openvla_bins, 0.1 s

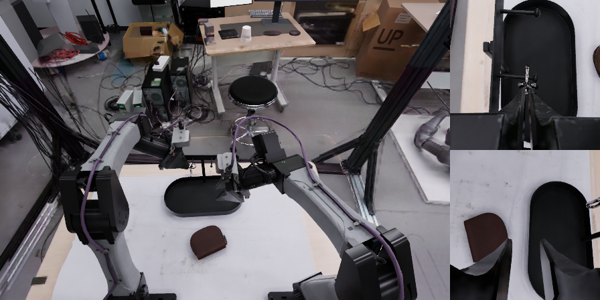R -18 121 674, -91 30 29, -11 -84 54, 29. L -127 49 777, 82 33 47, 4 79 -62, 4. Camera 809, -1 -65 -76

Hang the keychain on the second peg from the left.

128 128 128 128 128 128 87 128 128 128 129 128 128 36
